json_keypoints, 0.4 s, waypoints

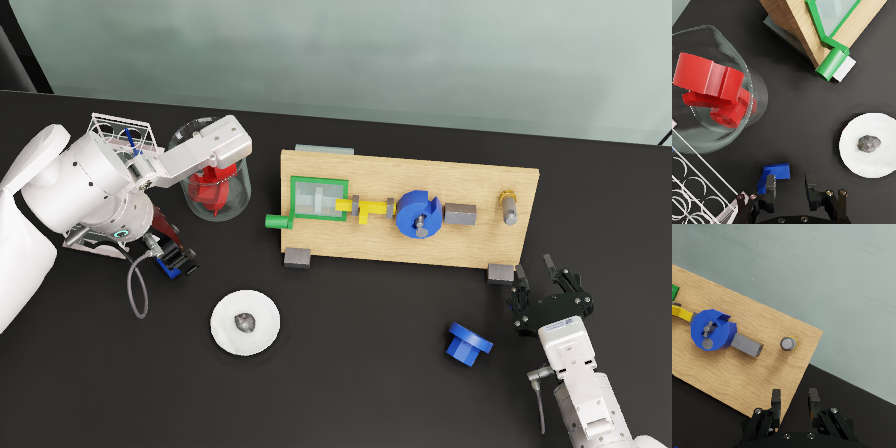R 594 -209 110, 94 33 -10, 35 -88 33, 26. L 588 214 91, 24 -16 -96, -73 -68 -7, 29. Camera 192 -28 1007, 44 6 -90, 13 -99 0
{"right": {"points": [481.6, -248.8, 122.2, 586.3, -188.8, 102.8, 602.2, -229.3, 117.7]}, "left": {"points": [559.1, 233.5, 206.2, 569.6, 197.2, 89.7, 605.6, 230.9, 92.9]}}

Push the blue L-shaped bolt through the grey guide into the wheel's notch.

{"right": {"points": [481.6, -248.6, 122.2, 586.3, -188.7, 102.8, 602.2, -229.3, 117.8]}, "left": {"points": [581.0, 270.6, 210.6, 579.9, 238.6, 92.5, 613.3, 273.2, 92.6]}}
